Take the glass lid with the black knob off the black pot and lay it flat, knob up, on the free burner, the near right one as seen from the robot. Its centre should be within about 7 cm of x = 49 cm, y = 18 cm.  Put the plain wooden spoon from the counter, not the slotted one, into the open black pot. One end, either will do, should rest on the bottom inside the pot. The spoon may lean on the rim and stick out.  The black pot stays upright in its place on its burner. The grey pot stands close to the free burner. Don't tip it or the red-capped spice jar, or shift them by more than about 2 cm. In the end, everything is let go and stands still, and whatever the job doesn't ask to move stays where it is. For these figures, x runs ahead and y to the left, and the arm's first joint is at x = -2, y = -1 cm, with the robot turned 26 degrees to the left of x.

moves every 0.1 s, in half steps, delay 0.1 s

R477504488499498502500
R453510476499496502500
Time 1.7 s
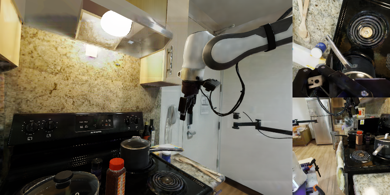C499 R547520390501596529441524423088e649452309

R428514463498494503500
R407516455497492508500
R405514458497494508500
R403514459496492509500
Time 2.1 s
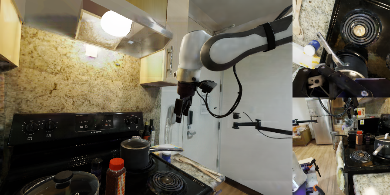C499 R540522385500596529444524420088e647452310

R402514461496492509500
R401514460495492511500
R397514457493490510500
R396514456493490510500
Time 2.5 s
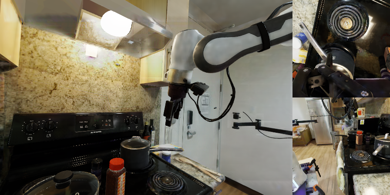C499 R528525379495596527448521417088e641451313

R396512456493490510500
R394512455493488512500
R394514455493488512500
R396514456493488512500
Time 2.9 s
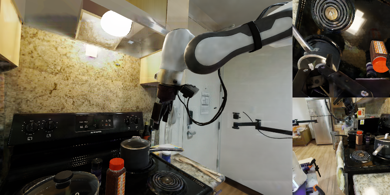C499 R514527372490596524454517413088e635450317

R397514455492488511500
R395514453492488511500
R394514455492486511500
R394514455492486511500
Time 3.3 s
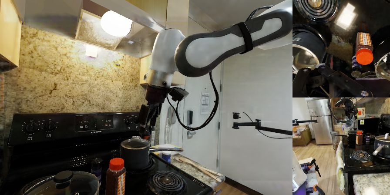C499 R502530365484596521459513410088e628451320

R394514455492484511500
R394512455492484511500
R393512454493484510500
R393512454493484510500
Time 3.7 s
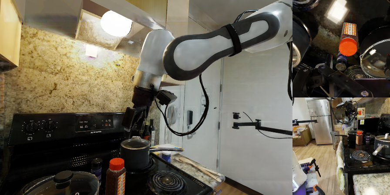C499 R489533358478596517465509407088e619452323

R393514454493484510500
R393514454493484510500
R394514455493484510500
R393514457495484511500
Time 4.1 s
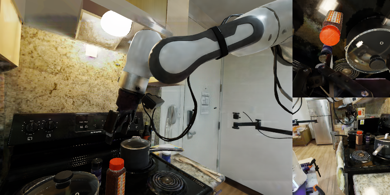C499 R476536351474596513471505404088e610455326

R396512459496486509500
R407510465497488508500
R417506472498490506500
R428504480498492506500
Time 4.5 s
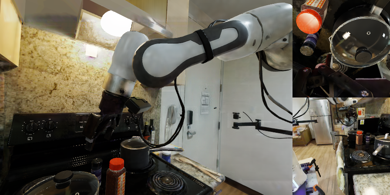C499 R464539344470595509476501403088e602458328

R445500490501494506500
R453500493502494504500
R460498493502494504500
R463496493502494504500
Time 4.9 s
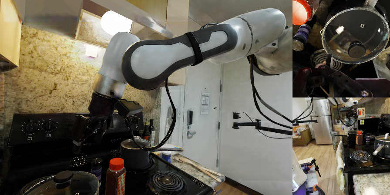C499 R457540341469595507478500402088e597461329

R465498494502496504500
R466498495502496504500
R468498494503496502500
R468498494503496502500
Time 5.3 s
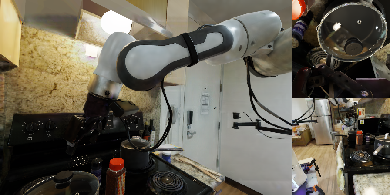C499 R454540340468595506479499402088e594463330

R474498496
R478498499
R486496502
R488496503
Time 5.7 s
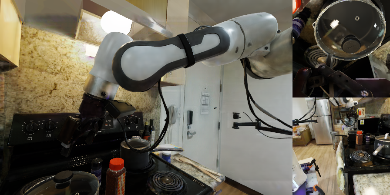C499 R452541339467594505480499402088e592464330

R490494503
R490494503
R492496501
R494498501
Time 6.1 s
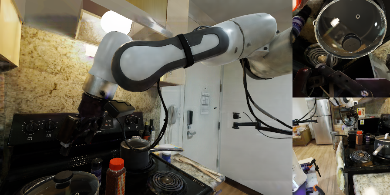C499 R451540339467594506481500402088e592464330

hold
hold
hold
hold
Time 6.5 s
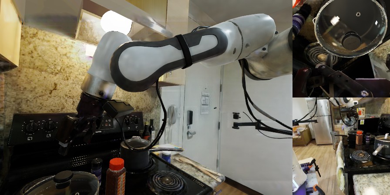C499 R450540339467594506481500402088e591465330

R504500501
R504500501
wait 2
R492526501
R481552506
R470578508
R457592508
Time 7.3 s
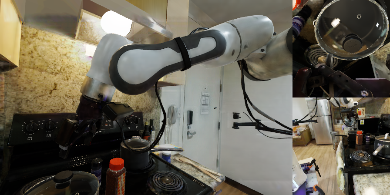C499 R450545340469595507481501402088e589466331

R451586509
R449584510500500507500
R447580511500500507500
R453562510500500507500
